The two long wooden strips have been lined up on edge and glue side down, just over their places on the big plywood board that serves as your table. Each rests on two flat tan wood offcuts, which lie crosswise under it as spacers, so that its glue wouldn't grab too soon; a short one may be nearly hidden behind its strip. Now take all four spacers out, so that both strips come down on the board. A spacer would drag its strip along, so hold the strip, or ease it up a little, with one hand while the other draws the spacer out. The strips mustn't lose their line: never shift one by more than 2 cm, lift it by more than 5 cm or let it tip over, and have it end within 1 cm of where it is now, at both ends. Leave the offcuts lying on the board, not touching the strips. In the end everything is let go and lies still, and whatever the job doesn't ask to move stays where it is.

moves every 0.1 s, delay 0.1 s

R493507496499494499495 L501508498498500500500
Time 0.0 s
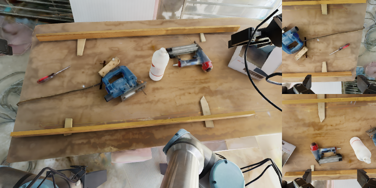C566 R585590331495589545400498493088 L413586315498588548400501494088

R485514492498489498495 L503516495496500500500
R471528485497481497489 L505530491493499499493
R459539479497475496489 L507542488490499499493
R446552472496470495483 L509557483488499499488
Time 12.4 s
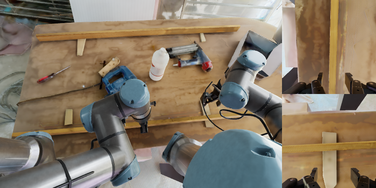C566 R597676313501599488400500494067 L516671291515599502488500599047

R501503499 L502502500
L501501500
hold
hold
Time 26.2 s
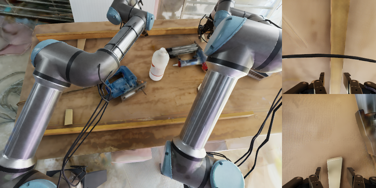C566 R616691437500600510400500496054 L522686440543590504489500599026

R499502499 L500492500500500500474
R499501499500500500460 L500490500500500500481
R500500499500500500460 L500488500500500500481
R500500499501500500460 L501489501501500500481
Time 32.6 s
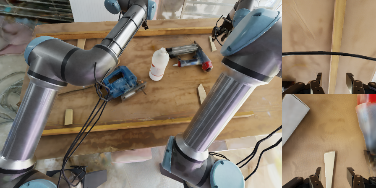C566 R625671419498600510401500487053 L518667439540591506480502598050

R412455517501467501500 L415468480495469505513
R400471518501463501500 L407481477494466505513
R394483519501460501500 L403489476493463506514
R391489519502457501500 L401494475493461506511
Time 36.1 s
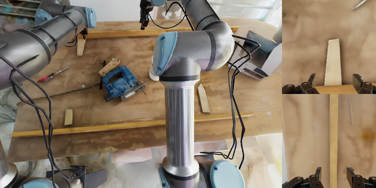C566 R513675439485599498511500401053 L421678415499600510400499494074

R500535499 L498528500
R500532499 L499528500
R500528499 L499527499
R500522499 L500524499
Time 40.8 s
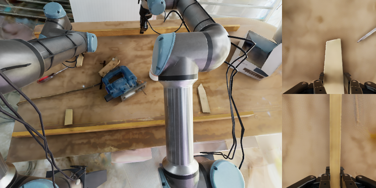C566 R513685439485599498511499401019 L422691395499600509400500494041

hold
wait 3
R500503500
R500506499
R500509499501500499490 L500501501500500500525
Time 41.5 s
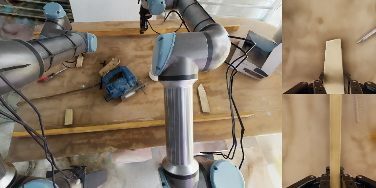C566 R513685439485599498511499401019 L422690395499600510400500494041

R501511499 L500502500500500500525
R501510499 L500502500500500500525
R500508499 L500502499500500500525
R500506499500500500531 L500502500500500500524
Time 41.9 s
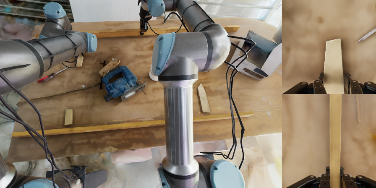C566 R513687439486599499511500401019 L422690395499600510400500494049

R499505499500500500531 L500501499500500500509
R499504499500500500531
R499503500500500500531
R499502500500500500529
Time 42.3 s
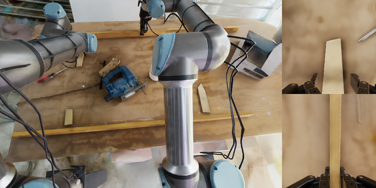C566 R513688439486599499511500401029 L422691395499600510400500494066

R499502499499500500512
R500502499
hold
hold
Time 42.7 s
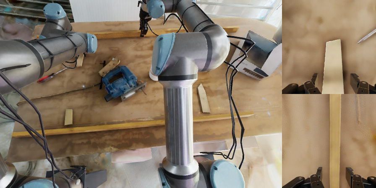C566 R513689439486599498511500401050 L422691395499600510400500494065

hold
hold
hold
hold
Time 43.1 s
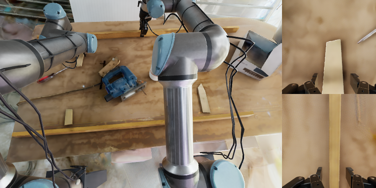C566 R513689438486599498511499401050 L422691395499600510400500494065

hold
R500489500 L500491501
R500478500 L500483501
R500458500 L500467501
R500439501 L500454501
R500430501 L500442500
R500427501 L500435500
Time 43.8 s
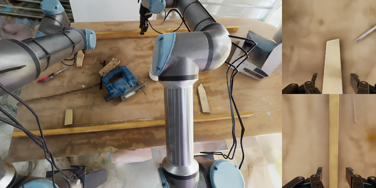C566 R513681438486599497511499401050 L422684395499600510400500494065

R500435500 L500436500
R500443500 L500439500
R500459500 L500449500
R500473500 L500457500
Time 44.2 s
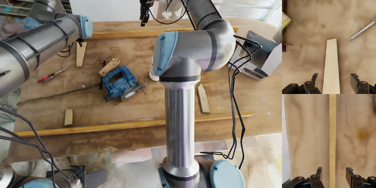C566 R513666439486599498511499401050 L422669395499600510400500494065

R500484500 L500470500
R500490500 L500481500
R500494500 L500490500
R500495500 L500495500
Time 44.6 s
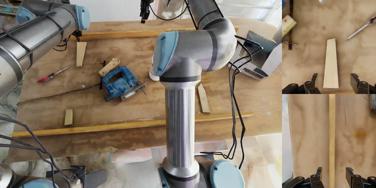C566 R513662439486599498511499401050 L422660395499600510400500494065

R500496500 L500498500
R500498500
hold
hold
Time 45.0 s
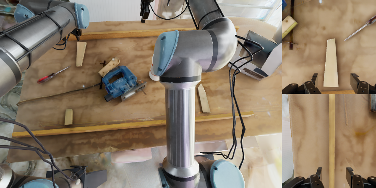C566 R513660439486599498511499401050 L422659395499600510400500494065

L500502500
L500502500
L500502500
L500502500
L500502500
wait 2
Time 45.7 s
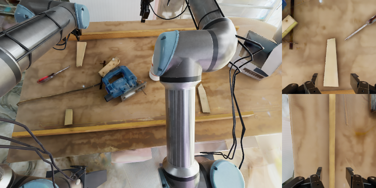C566 R513660439486599498511500401050 L422660395499599510400500494065

hold
hold
hold
hold
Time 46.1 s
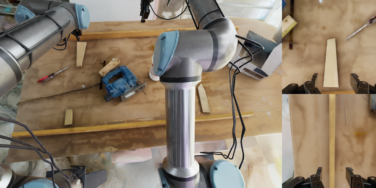C566 R513661439486599498511500401050 L422660395499600510400500494065

hold
hold
hold
hold
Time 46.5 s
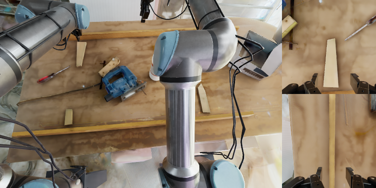C566 R513661439486599498511500401050 L422660395499600510400500494065

hold
hold
hold
hold
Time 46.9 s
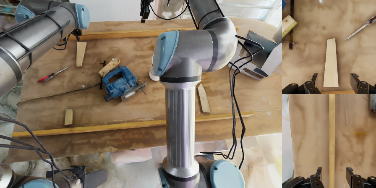C566 R513661439486599498511499401050 L422660395499600510400500494065

hold
hold
hold
hold
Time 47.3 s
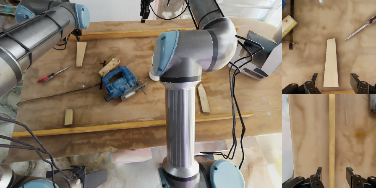C566 R513661439486599498511499401050 L422660395499600510400500494065

done
